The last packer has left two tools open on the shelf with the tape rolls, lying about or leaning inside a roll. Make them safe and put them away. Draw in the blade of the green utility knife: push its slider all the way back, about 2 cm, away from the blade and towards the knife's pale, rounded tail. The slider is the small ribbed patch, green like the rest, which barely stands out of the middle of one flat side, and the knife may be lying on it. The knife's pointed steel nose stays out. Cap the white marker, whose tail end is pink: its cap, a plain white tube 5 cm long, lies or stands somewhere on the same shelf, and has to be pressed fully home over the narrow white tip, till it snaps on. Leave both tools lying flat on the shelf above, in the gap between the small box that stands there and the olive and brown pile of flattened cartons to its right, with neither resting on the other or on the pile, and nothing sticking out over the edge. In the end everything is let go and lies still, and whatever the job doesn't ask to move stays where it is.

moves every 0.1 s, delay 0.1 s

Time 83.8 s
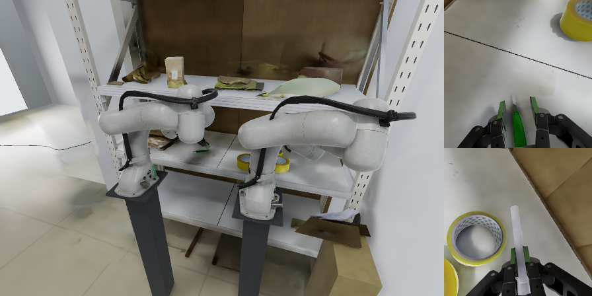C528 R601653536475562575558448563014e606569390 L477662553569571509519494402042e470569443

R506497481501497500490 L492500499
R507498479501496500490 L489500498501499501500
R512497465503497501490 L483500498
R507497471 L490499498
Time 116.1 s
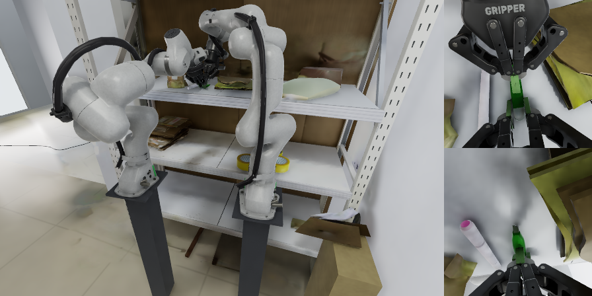C528 R476563549478587456592503460000e533508471 L474564543527573563592500461020e405551400

R493513486495498499500 L500504501
R493513486495498499500 L500504501
R493513486495498499500 L500504501
R493513486495498499500 L500504501
R493513486495498499500 L500504501
R500500500500500500500 L500504501
L500504501
R500500500 L500504501
L500504501
R499494500497499499500 L500504501
R499489500494498498500 L500504501
R503472511495499499540 L500504501
R507459521498500500540 L500504501
R507468515500500500538 L500504501
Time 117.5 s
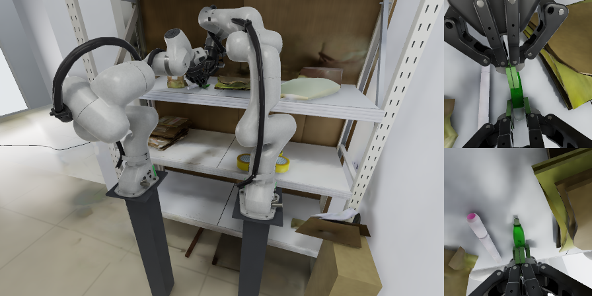C528 R477553552479585451592500461011e531511477 L474564543527573563592500461020e405551400

R501489504499500500528 L500504501
R496505499499500500519 L500504501
R498502500500500500510 L500504501
R500498500 L500504501
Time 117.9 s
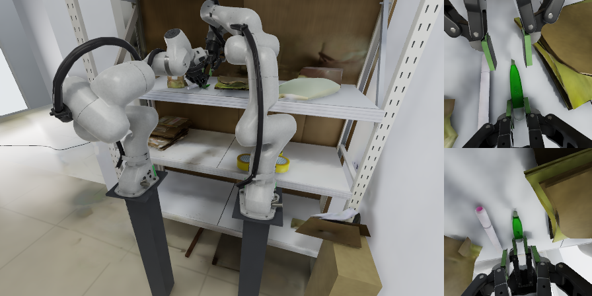C528 R478551553480585451592500462040e530514481 L474564543527573563592500461020e405551400

L500504501
L500504501
L500504501
L500504501499499501520
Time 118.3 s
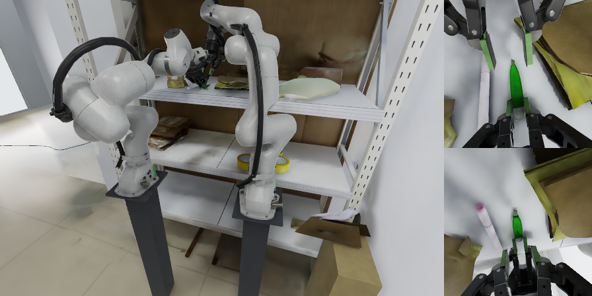C528 R478550553480585451592500462040e530514481 L474564543527573563592500461020e405551400

L500504501499499501520
L499504501499499501520
L500503500499500501513
L500503499
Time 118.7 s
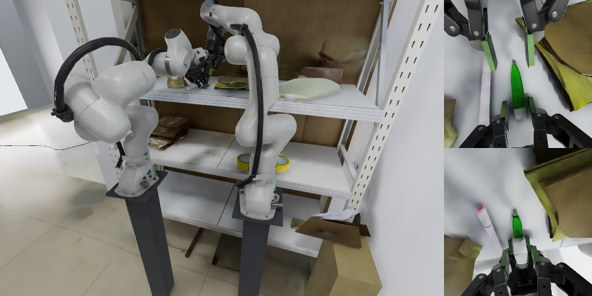C528 R478550553480585451592500462040e530514481 L474564543526573563592500462040e406551400

L500503499
L500503499
L500503499
L500503499
L500503499
L500503499
L500503499
L500503499
L500503499
L499491498
L499479496
L497462493
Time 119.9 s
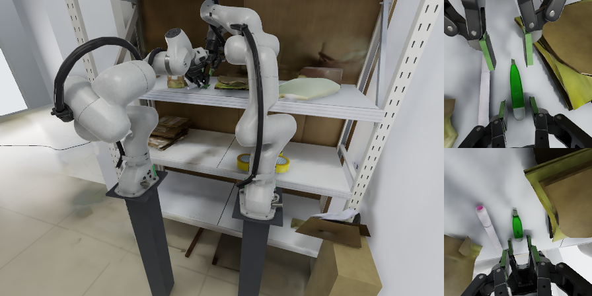C528 R478550553480585451592500462040e530514481 L474561542526574563592501461040e406551400

L494456491
L495472494e509503500
L497491498e508504499
L498502502
